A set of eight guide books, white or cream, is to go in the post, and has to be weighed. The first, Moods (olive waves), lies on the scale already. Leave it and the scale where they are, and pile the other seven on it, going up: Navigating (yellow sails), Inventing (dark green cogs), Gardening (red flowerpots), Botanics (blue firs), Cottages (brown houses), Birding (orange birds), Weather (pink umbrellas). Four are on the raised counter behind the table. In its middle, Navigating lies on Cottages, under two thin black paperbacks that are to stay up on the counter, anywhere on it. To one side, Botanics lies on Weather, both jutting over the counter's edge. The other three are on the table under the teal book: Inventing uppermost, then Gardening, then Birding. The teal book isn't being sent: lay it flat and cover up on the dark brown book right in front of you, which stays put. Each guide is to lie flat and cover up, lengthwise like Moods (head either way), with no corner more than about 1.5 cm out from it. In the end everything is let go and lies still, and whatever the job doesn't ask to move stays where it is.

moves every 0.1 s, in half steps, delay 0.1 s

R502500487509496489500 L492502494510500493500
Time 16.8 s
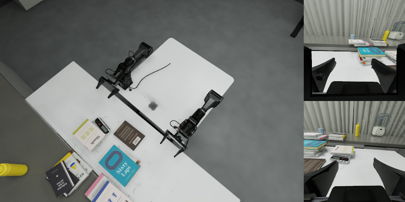C567 R417756375437515424423492563099 L521750277430511429429496570100

R504502475519490480500 L486502488519500485500
R504496461527488473500 L478500482526500481500
R506482451525486471500 L472492482529500481500
R505480441525486471500 L468492480530502483500
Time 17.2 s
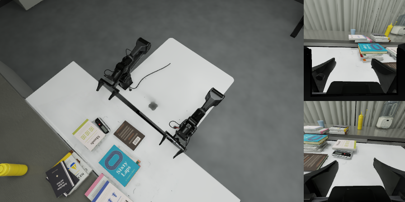C567 R417759370445534424418496558099 L519752275432527431428496569100

R507482434527484470500 L464494479533502483500
R509482424525486469494 L461494476535502484495
R511482417525488469494 L457494474535502484495
R511484411522490471494 L457496474532502487494
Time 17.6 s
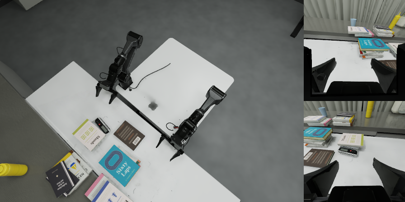C567 R419758359460556427413503550094 L514752272436546438427491568096

R509484410522492474500 L460496474529502490500
R509484421518494478500 L464496479524500491500
R510482423515496481500 L463494480523500492500
R513486420515498481500 L463494480524500494500
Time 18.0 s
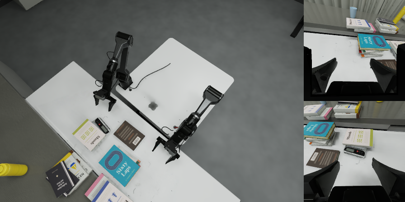C567 R420758345472570435412508547092 L508753267440559445427487567093

R513480417514500479500 L460494480524500494500
R513478414512500481493 L457494480526500495494
R513478414511502482493 L454494477526500495494
R516476417509502483500 L454494477527500497500
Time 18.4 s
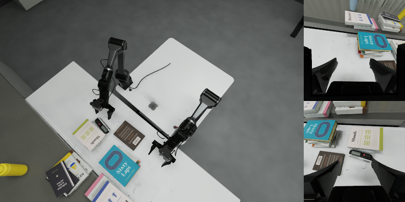C567 R421758330480578441413513547085 L502754263443568453426483565088

R516474420506504483500 L451494477527500497500
R516470420505504485500 L451492477528500498500
R517468421504504483500 L450490478528500498500
R517464421502506485493 L447490478528502498493
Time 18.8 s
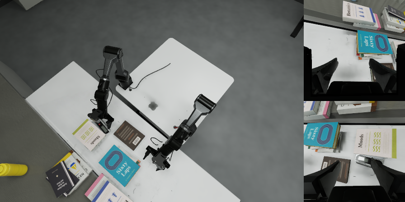C567 R423759316486583446415518550085 L494755257447576463425477562087

R519460423501506486493 L444490478528502501493
R519456426499506487500 L443488479528502501500
R519452426498506486500 L441484478528502504495
R519448426496506487500 L440482479528504504495
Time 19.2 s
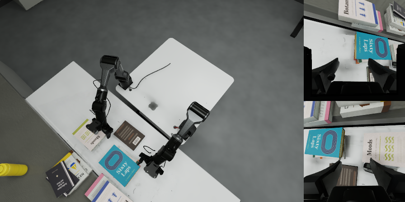C567 R425760301490586450419523554079 L485757251449582474424471559079

R520446427496506487500 L443478482527504505500
R520442427493506487494 L440478485528506507500
R521436429491506487494 L438478486527506508500
R520432439489506488500 L444476489525506510500
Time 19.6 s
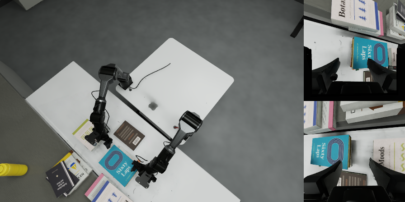C567 R426762286494587451423528558073 L476759243449585485425464556077

R519444441488506490500 L452492498521508511494
R519456444488506490500 L459504505518508511494
R519460450488504492500 L463508510515508511500
R517464471487502495500 L473502514509506510500
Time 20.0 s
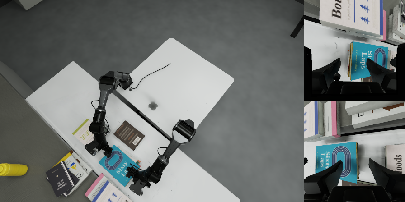C567 R428768274497587450427532561073 L469767240449586494426459553071

R513458488487500498500 L479490519505504512500
R510450496486500499500 L485480522502504511500
R509444498486500499500 L489480526504504510500
R508446503489500500500 L490478528505504509500
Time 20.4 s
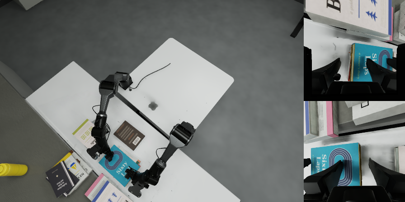C567 R429772272497586449428534561073 L468772238448585494426458553071

R510448507490498501500 L490472528505504509500
R509452510492498500500 L493468528504504510500
R508458512494498500500 L492468529504504510500
R509462513 L492470529504504510500
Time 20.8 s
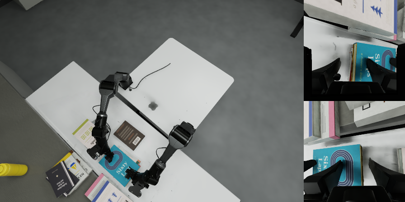C567 R429772270497584446429536560073 L468774238448585495426458553071

R509468516 L490470528505502509500
R508470517 L490470528505502509500
R509470519 L492468529505504509500
R509470519 L493468531505504509500
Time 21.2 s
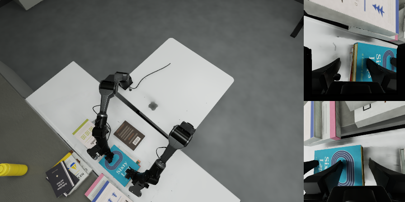C567 R429772270497583444429538560073 L468775238447585494426458553071

R509468522 L493468531505504506500
R509468522 L496468531505504506500
R509470522 L496468531505504506500
R509470522 L496468531505504506500
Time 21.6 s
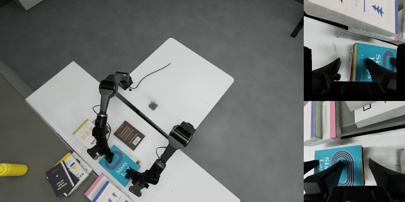C567 R429773270497583444429538560073 L467775238447584494426457553071

R508470520 L496470528505504506500
R506472516 L495470521505504506500
R504474507 L495476513
R500474500 L497486506
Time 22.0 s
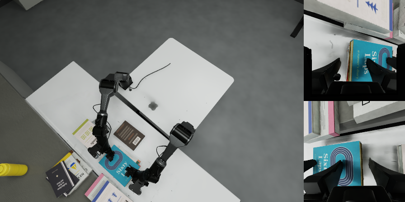C567 R431772273498585448428535560073 L467772242445584497428455553071

R497476494493500501500 L499492499
R496476490491500502500 L499496496
R496476490491502502500 L499496496
R496478490493502501500 L497498497
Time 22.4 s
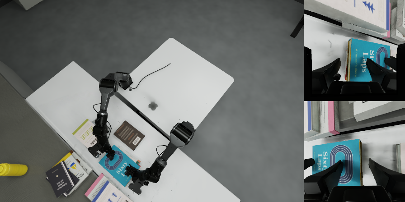C567 R431772274498586448428535560073 L467772242445583498428454553071

R496482490492502500500 L497498497
R496488490494502500500
R498490491
R497494494
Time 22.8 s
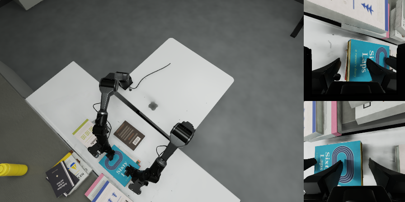C567 R431770273498585447427535559073 L467771242444583497429454553071

R499496496
R499496496
hold
hold
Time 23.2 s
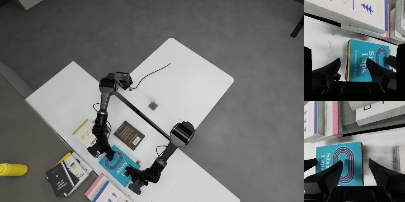C567 R430769272498584446428536559073 L467771242444583497429454553071

hold
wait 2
R506502495 L493500507
R513502488 L485500511
R513504491 L487500509
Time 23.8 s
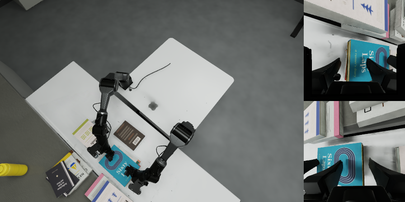C567 R431768271497583444428537559073 L466771243444583498429454554071

R517510495 L486500508
R517512498 L487500507
R516510496 L487500507
R516510496 L488500505
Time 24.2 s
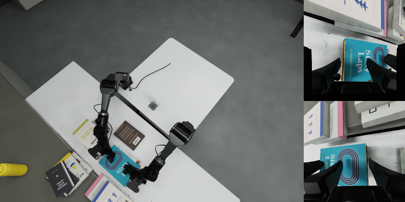C567 R433768269497583444428537559073 L464771245444583499430453553071

R516510496 L487500504
R516510496 L486500502
R516508496 L486500502
R517508498 L489500502
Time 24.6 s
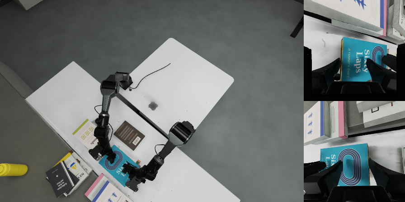C567 R433768269496584445428536560073 L463771246445584498429454553071

R517508498 L489500502
R517508498 L490500504
R517508498 L490500504
R517508498 L490500504
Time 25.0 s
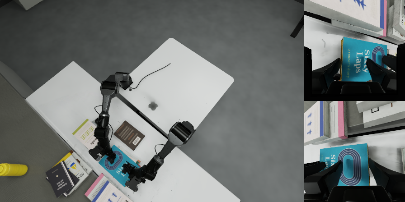C567 R433768269496584445428536560073 L463771246445584497428455553071

R516508499 L490500504
R516506499 L491500505
R514506498 L494500505
R513506499 L494500505
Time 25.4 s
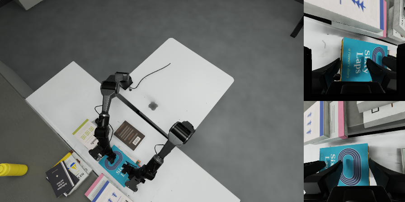C567 R433768269496584446428535560073 L462771245445583496428455553071

R513504499 L495500507
R513504499 L495500507
R513504499 L495498507
R513504499 L497500506
R511504500 L497500506
R510504499 L497500506
R510504499 L497500506
R511504500 L497500506
R510504499 L497500506
R510504499 L497500506
R510504499 L497500506
R511486503 L497480508
R512468508 L498462513
R516458520 L500452527
R514448530 L504446537
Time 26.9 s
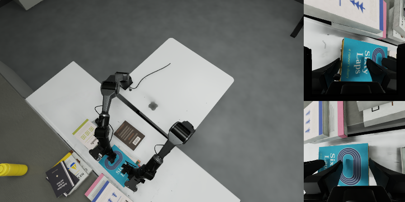C567 R434769270496586448427533560073 L462770245446584496427456553071

R515450540493498498500 L506454551
R514452544490498498500 L509468560
R514456544486498499500 L513484564
R512460540484498501500 L513492561
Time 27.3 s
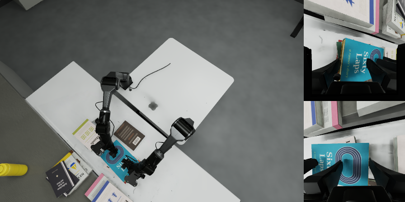C567 R436768280497588453428531562073 L463766255446584498428456553071

R514464539483498502500 L512494557
R513464537482498501500 L511496553
R513466534482498501500 L511496553
R513468534484498501500 L509498551498496504500
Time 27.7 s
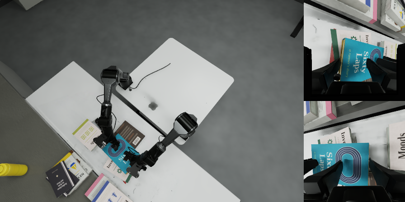C567 R438769290497588453428531562073 L465767265446584498428456554071

R513470534484498501500 L509498551498496504500
R513470534484498501500 L508498550498496504500
R511472533482498501500 L506498548497498506500
R513474532482498501500 L506498548496498504500
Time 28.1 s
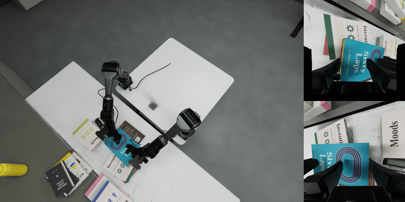C567 R440770300497588453427531562073 L467768275447584499428455553071

R511476530483498499500 L507498546496496504500
R511476530484498501500 L505498544496496504500
R512480527484498501500 L504500543497496506500
R510482526483500502500 L503500541495496507500
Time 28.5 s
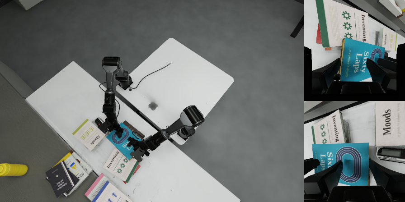C567 R442771310498588453427531561073 L470770285447585499428456553071

R508494520483500502500 L498508537495496507500
R506502516483500502500 L496514531494496508500
R503514506484500501500 L493524522494496508500
R500520497483500499500 L489530515493496510500
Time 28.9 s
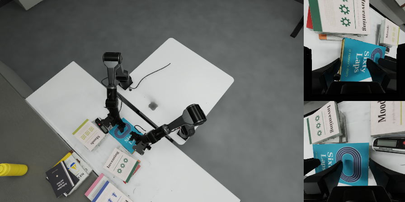C567 R444775318498589454427530561073 L472774294448586500427456553071

R498524491482502501500 L487532509493496510500
R498526491483502502500 L484536506493496510500
R498528491483502502500 L483538505493496510500
R499538496487502501500 L483540505493496510500
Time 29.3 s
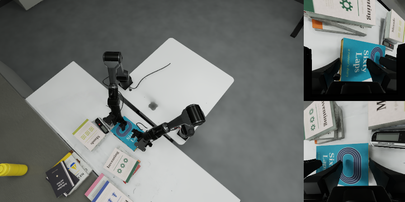C567 R444780321498586449426533559074 L474782298448586499426456552072

R491532502493502501505 L487518495493498510507
R486522508 L496510487494498505507
R500500500500500500500 L500500500500500500500
R500500500500500500500 L500500500500500500500
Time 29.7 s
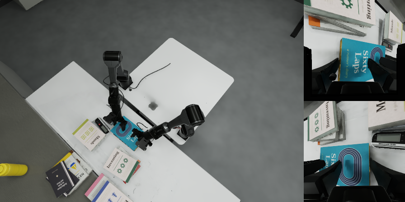C567 R444780321498583445426536557079 L473782298444583498429453552079

hold
R497502497 L500502497
R496502496 L500502494
R496502496 L500504494
R487502504500504500508 L508502488496502498508
R481502512500506500508 L516502479494504497508
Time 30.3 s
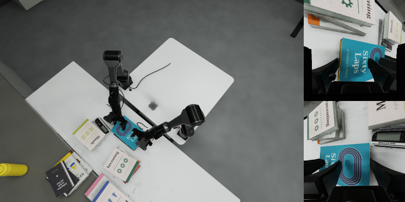C567 R445780321499584445426536557082 L473782299444583499428452550082

R471504521501506501512 L525502471492504497513
R459510529504508502509 L534506460487506495509
R458496528506506503505 L531492460489502494505
R459478524507506505500 L527476467492502494500
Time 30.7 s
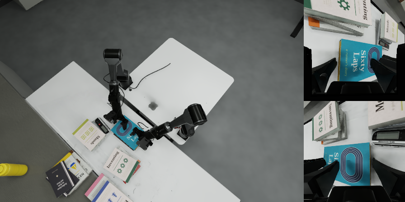C567 R445777323500582442428540557094 L474779298442581500431451553095

R465476521510504505500 L524472470495500491500
R467482517510504505500 L520476468492498491500
R466496513510504505500 L516492467492496491500
R467508511510504505500 L513504467492496494500
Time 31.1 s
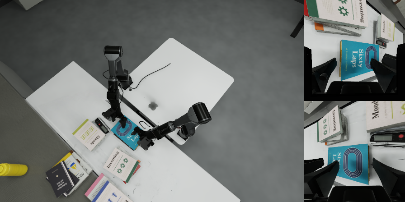C567 R444771324500582442428540557094 L476773298443582500431452553095

R467516511510504505500 L511510468492498494500
R468518510508504506500 L508510468490498495500
R467518509508504506500 L508510468492498497500
R467518509508504506500 L508510468492498497500
